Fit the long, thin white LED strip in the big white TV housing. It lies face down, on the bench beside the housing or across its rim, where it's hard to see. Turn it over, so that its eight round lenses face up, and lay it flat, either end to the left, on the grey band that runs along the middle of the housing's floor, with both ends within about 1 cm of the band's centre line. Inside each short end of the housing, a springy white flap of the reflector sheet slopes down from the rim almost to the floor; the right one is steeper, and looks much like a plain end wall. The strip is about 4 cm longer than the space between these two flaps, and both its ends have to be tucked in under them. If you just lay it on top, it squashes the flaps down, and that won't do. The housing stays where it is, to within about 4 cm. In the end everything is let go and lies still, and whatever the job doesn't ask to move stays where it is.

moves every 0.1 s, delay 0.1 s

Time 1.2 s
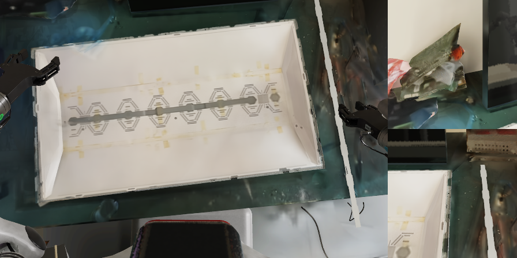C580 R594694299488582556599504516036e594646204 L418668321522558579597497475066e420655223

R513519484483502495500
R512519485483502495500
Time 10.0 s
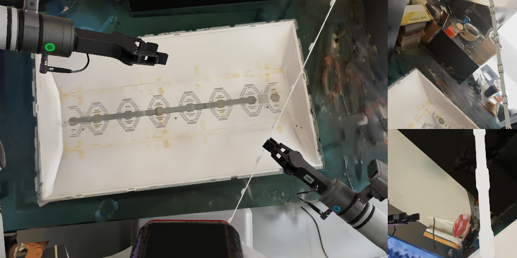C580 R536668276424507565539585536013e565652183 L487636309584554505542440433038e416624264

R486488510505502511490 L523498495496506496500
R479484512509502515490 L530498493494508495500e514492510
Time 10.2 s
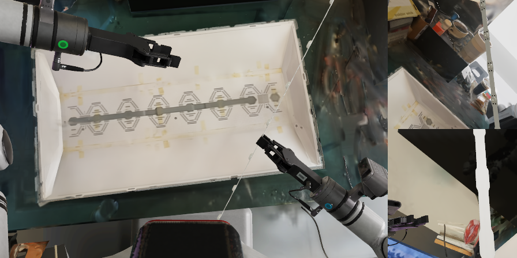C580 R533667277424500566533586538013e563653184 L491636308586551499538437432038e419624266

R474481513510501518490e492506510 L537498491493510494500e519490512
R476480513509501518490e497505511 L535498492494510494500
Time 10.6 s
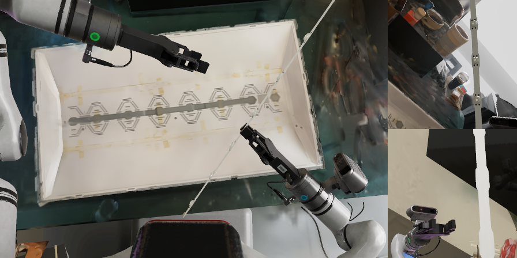C580 R523661282429475565514586548013e559655189 L505635304588544483523429434038e427620270

R489486507506500511490 L523501494497505497500
R493487506505500511490 L523503494498503499500
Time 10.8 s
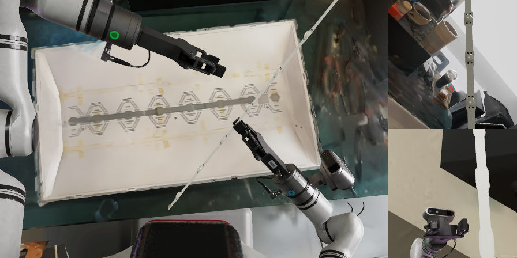C580 R520658284432464564505585553013e559656192 L512635302589540477517426435038e432618272

R493484506508502514490e508505519 L528504494498502499500
R493487504505501510490 L523504494
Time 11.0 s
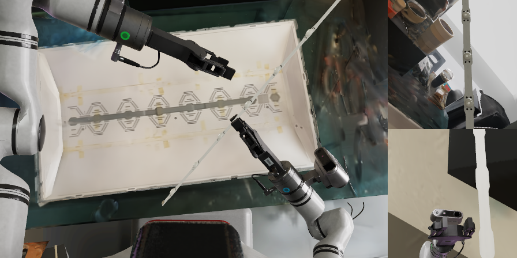C580 R518656285436456563499582557013e560657195 L516636301589539475515425435038e434618272

R499485503504500508490 L519505496
R502482502505501509490 L519506496
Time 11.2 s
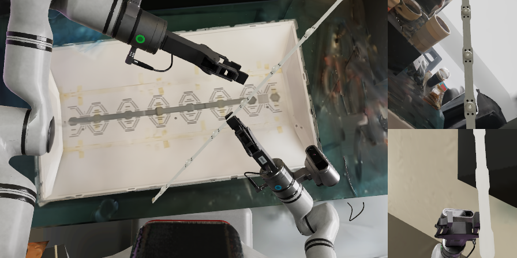C580 R517653285439450562494580559013e561658197 L521636300589539474514424436038e437619272

R500481501505500509490 L519507495
R501485501504501507490 L515505497
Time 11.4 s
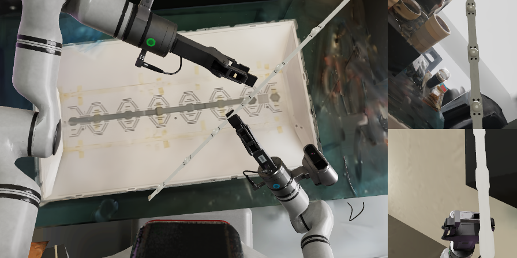C580 R517650285443444560489578562013e561658199 L525637299588539474514425436038e439620272

R501492501502501504490 L512505498
R501497500 L510504498
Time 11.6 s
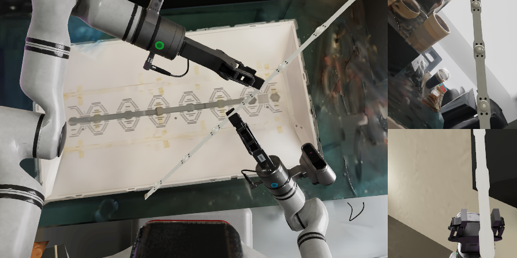C580 R517648285445441559486576563013e561658200 L527638298589539474514424436038e440621271

R501498500e512499502 L508505498
R501498501e515499503 L507504499
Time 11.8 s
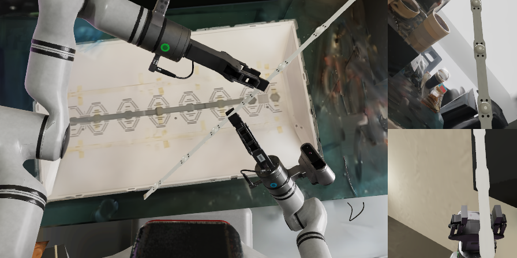C580 R516647285446440559486576564013e562658201 L529639298588539474514424436038e441622271

R504500502 L506504499
R503499502 L506503499
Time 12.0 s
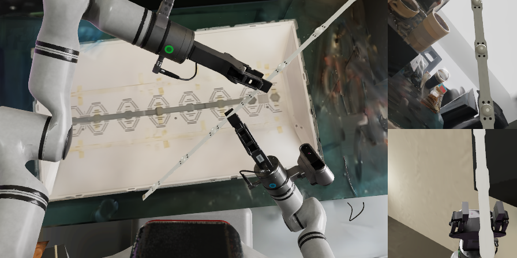C580 R516647285446440559485576563013e564658201 L531639297588539474514424436038e442623271

L506504499
Re513498504 L504503500
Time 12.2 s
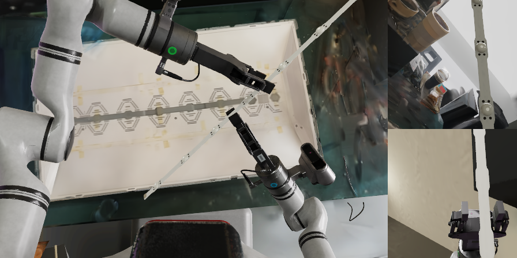C580 R517647285446440559485576563013e564658201 L532640297589538474514424436038e443623271

Re513498504 L502502500
R503501501
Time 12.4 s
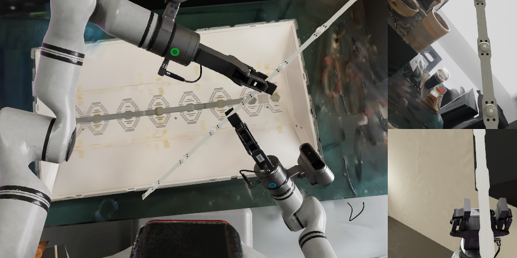C580 R517647285446440559485576564013e566658201 L533640297588539474514424436037e443623270

hold
hold
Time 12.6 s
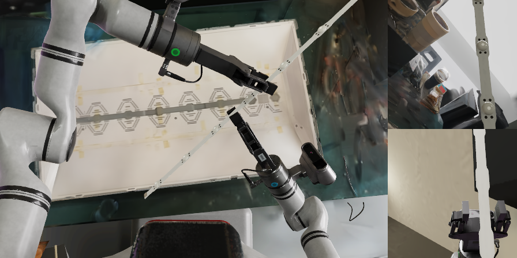C580 R517647286446440559486576564013e567658202 L533640296588538474514424436037e443623270

hold
hold
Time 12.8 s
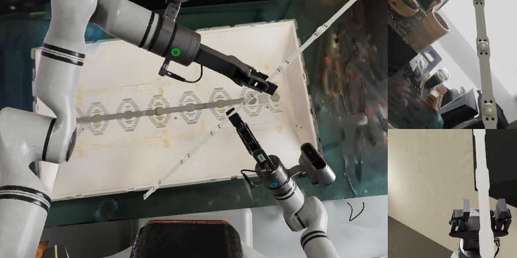C580 R517647285446440559485576564013e567658202 L533640297588539474514424436037e443623270

hold
hold
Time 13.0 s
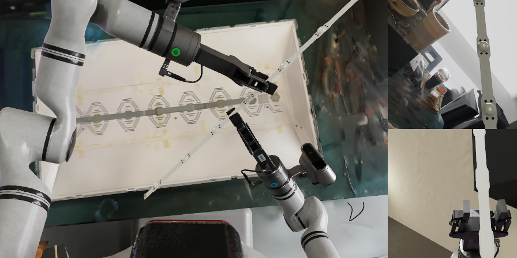C580 R517647285446440559486576564013e567658202 L533640297588539474514424436037e443623270

hold
L500500500500500500463
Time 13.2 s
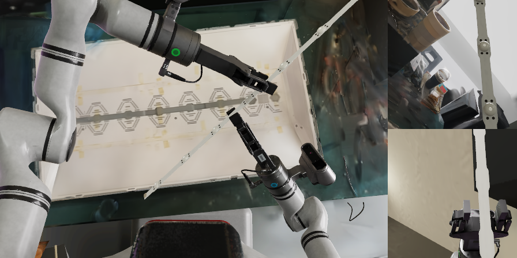C580 R517647285446440559486576564013e567658202 L533640297588539474514424436037e443623270

L500500500500500500463
L500500500500500500476
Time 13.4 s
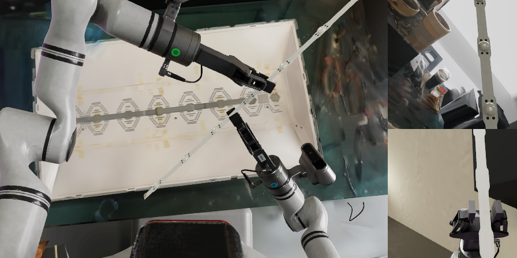C580 R517647285446440559486576564013e567658202 L533640297588539474514424436020e443623270

L500500500500500500488
L500500500500500500488
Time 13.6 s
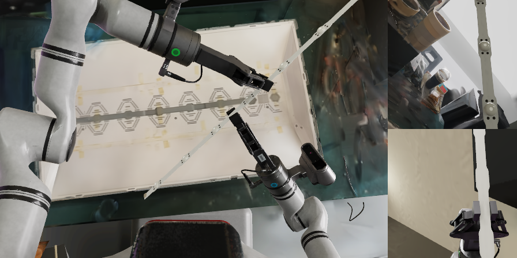C580 R517647285446440559486576564013e567658202 L533640297588539474515424436014e443623270

L500500500500500500488
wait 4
R500500500500500500523
R500500500500500500523
R500500500500500500519
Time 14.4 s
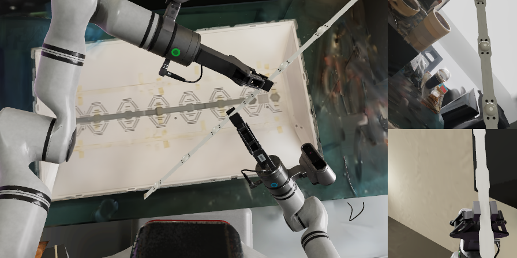C580 R517647285446440559486576564023e567658202 L533640297588539474515424436014e443623270

hold
hold
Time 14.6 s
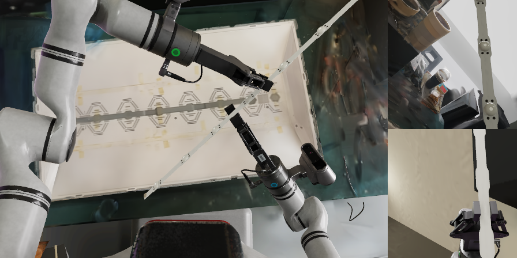C580 R517647285446440559486576564034e567658202 L533640297588539474515424436014e443623270

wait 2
R509508493 L499503499502501502490
R519515485500500499500 L499506497504501504490
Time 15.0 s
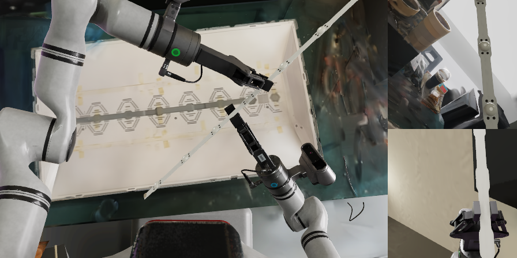C580 R517648285446440559485576564035e568658202 L533641297588539474515425436014e443623270

R530510488500501498500 L497510497505501505490
R535502494500501497500 L495512499506501506490
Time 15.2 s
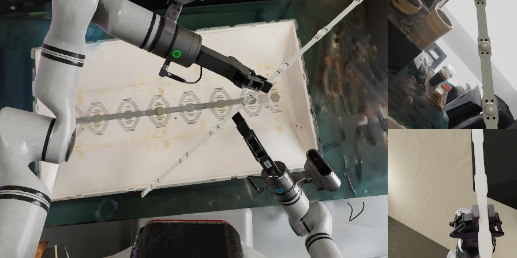C580 R522650282446441559486576564035e569657202 L532642296587543475517427433014e443623270

R538501496500501497500 L493514500506501507490
R535494502500501497500 L490517500507502508490
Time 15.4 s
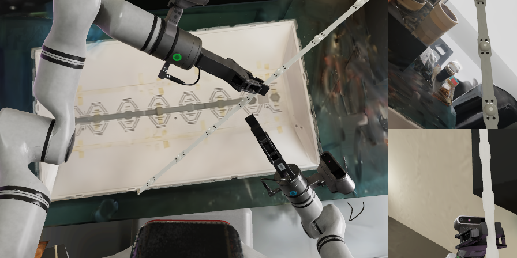C580 R529651281445442560488576564035e573656202 L531644296585548476519431430014e442624270

R531486509500501497500 L486524501508502509490
R531484512500502497500e526488498 L485526501509502509490
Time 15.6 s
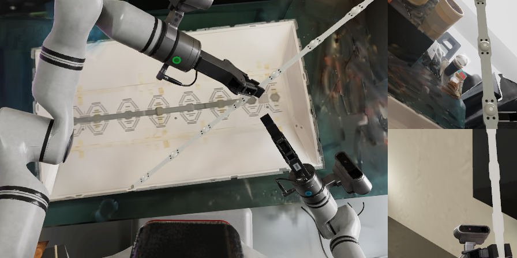C580 R536649282444442560489576564035e578655201 L529648296581554478522436426014e441624270

R521491508e519491501 L490517501506501506490
R520489509500500498500 L489519502505501506490
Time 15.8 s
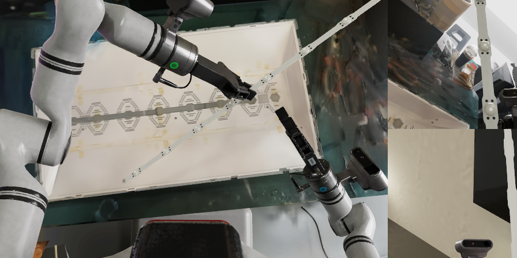C580 R541646284444443561492577564035e582653201 L527653296578559480525442422014e440625270

R523484512500500498500 L484527503507502508490
R529481515500501497500 L481532504508502510490
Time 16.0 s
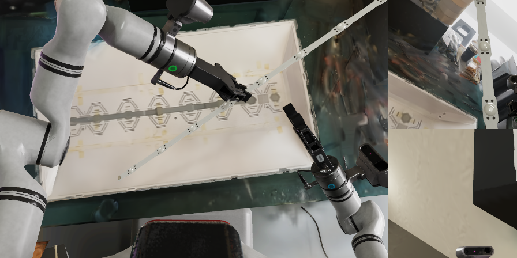C580 R545643286443444561492577564035e585651201 L524657297575564482526447420014e439626269

R518489509 L488521502505501506490
R515492507500501498500 L488521503505501505490
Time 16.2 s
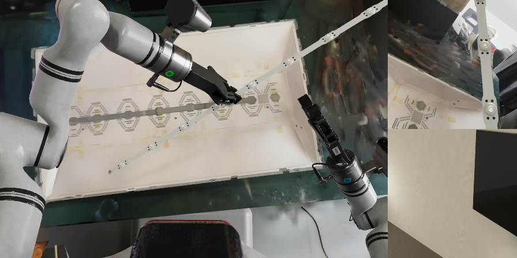C580 R550640289443445561494577564035e589649201 L521663297571569484528452417014e438627268

R515491507 L485528504507501507490
R519489508500501499500 L482534504508501509490
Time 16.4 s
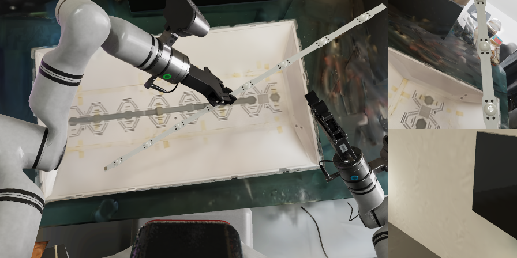C580 R553638290443446561495577563035e591648202 L518667298568572487529457414014e437628268

R512493505 L489522503505501506490
R510496503 L489522503505501506490
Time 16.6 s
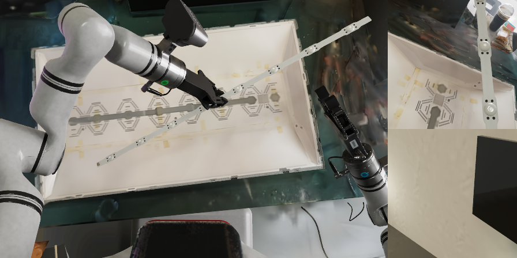C580 R556636291443446562495577563035e593647202 L515674299563577490531463412014e436630266

R509497502 L487528505508502507490
R511496502 L484535505508502508490
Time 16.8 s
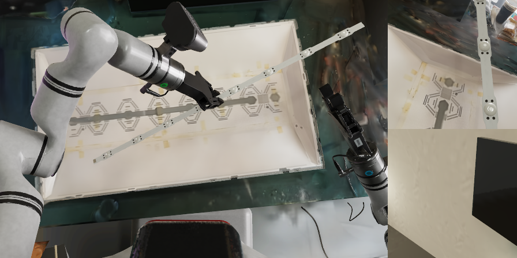C580 R558636292443446562496577563035e594646203 L513678300560580493531469410014e435632265

R507497501 L489523504505501505490
R503498500 L491523503505501506490
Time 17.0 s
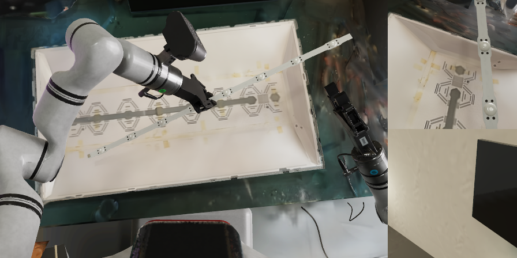C580 R560635292443446562496577563035e594646204 L510685301555583496531475408014e434634264

L491527505508501508490
L490529504508502509490
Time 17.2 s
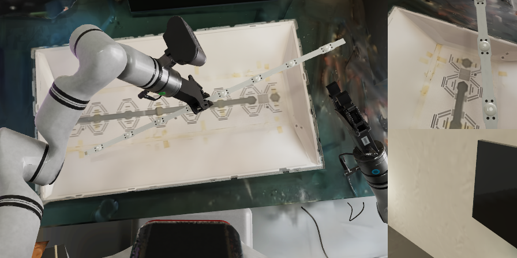C580 R560635292443446562496577563035e595645204 L508689302551586500532481407014e434635263

L494519504505501505490e495501498
L498516504504501504490e496499500
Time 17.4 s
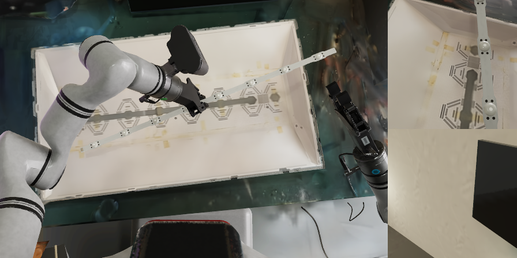C580 R560635292443446562496577563035e595645204 L506695302546588504531487406014e434637261

L498514505504500504490
L498514504504500504490
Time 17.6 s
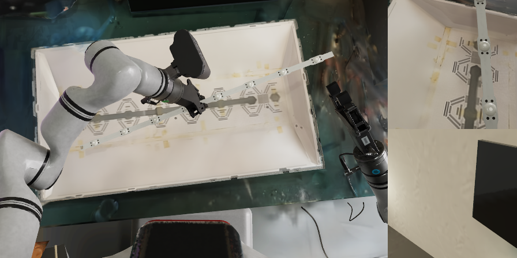C580 R560635292443446562496577563035e595645204 L506698303544590506531491405014e433636261

L500512503503501503490
L501509502502501502490
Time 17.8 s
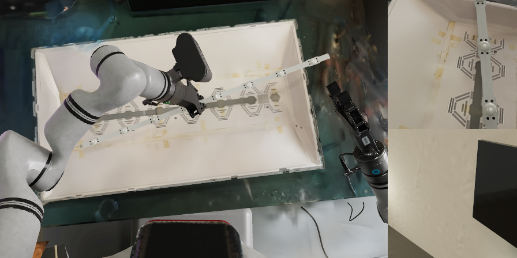C580 R560635292443446562496577563035e595645204 L505700304542591508531494405014e433637261

L500508502502500502490
L500507502502500502490
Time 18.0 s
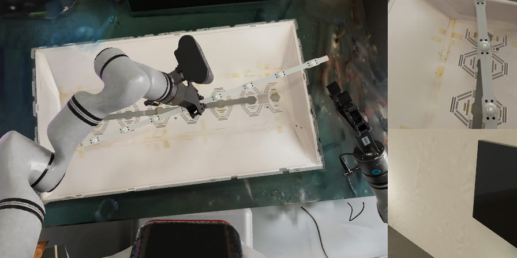C580 R560635292443446562496577563035e595645204 L505702304540591509531496405014e434637261

L500508501502501502490e498496503
L500508501502501502490e497495504
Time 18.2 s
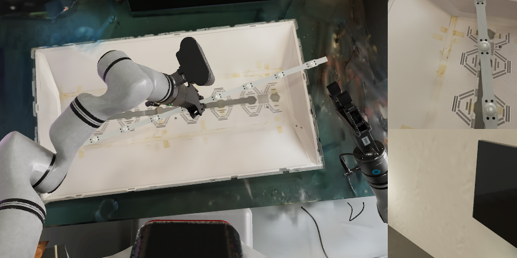C580 R560635292443446562496577563035e595645204 L505704305539591511531498405014e434638261

L499504503
L500501503
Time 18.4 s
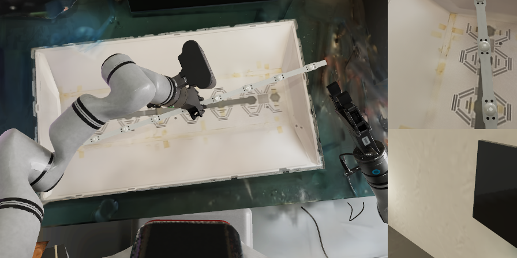C580 R560635292443446562496577563035e595645204 L505705305538592511530499405014e433637261

hold
hold
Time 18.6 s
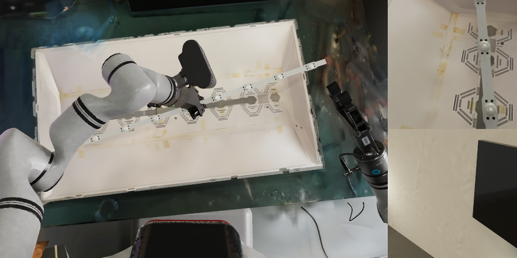C580 R560635292443446562496577563035e595645204 L505705305538592512530499405014e433637261

hold
L489510501
L478519502
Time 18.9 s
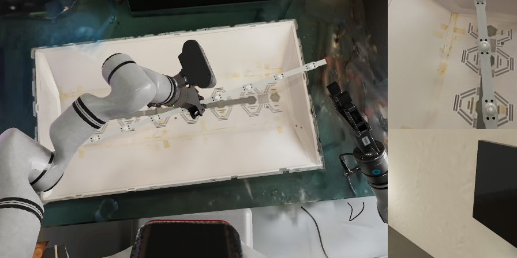C580 R560635292443446562496577563035e595645204 L505706305538592512530500405014e433637261

L473521499
L478515498
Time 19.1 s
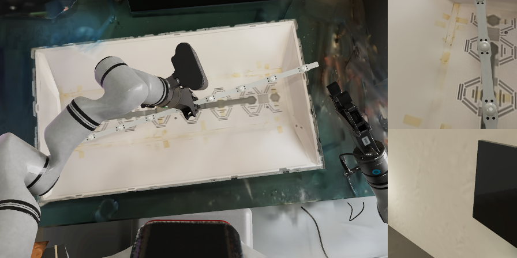C580 R560635292443446562496577563035e595645204 L500710306538592512529500404014e430638259

L480508497
L479504497
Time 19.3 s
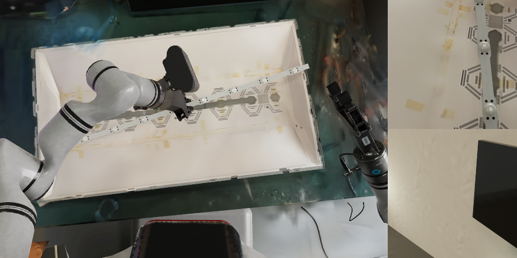C580 R560635292443446562496577563035e595645204 L496712305538592512530500405014e428640257

L485502498
L487501498500500501490
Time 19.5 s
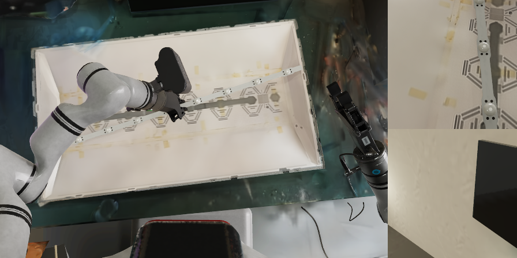C580 R560635292443446562496577563035e595645204 L492713305538592512530500405014e425640256

L489500498
L488501498
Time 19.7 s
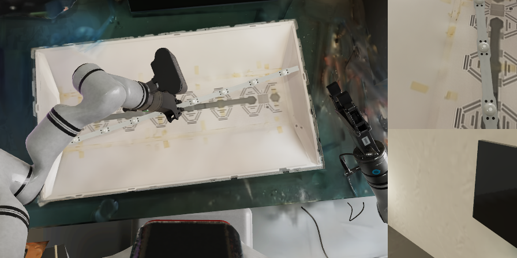C580 R560635292443446562496577563035e595645204 L490713305538592512530500405014e423640255

L491501498499499501490
L493500498
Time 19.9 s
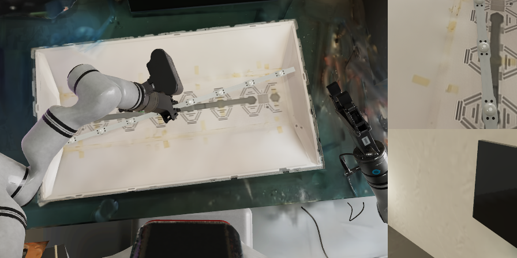C580 R560635292443446562496577563035e595645204 L488713304537592512530500405014e422640255

L493500499500500501490
L492501499
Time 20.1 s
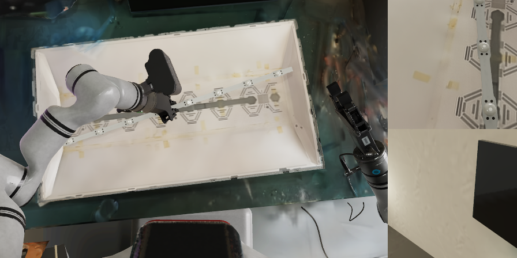C580 R560635292443446562496577563035e595645204 L487713304537592512530500405014e421640254

L492501499499500502490
L493501498
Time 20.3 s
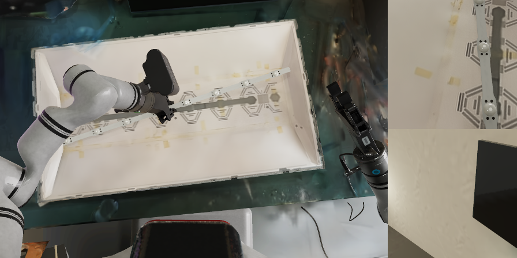C580 R560635292443446562496577563035e595645204 L485713304536593512530501405014e421640254

L496500499
hold
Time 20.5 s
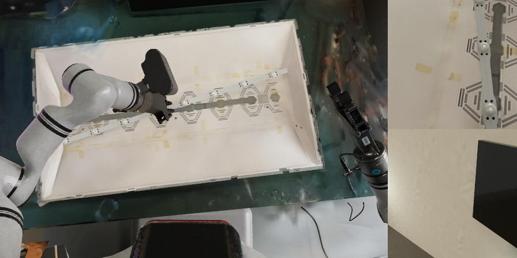C580 R560635292443446562496577563035e595645204 L484714304535593511530500405014e421640254

hold
hold
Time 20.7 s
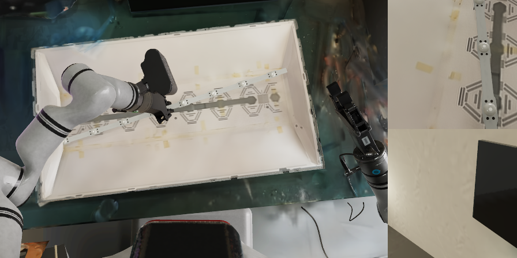C580 R560635292443446562496577563035e595645204 L484714304535593511530500405014e421640254

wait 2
L499503500500500501490
L498507500499500503490
L498509500498500505490
L501508500498501506490
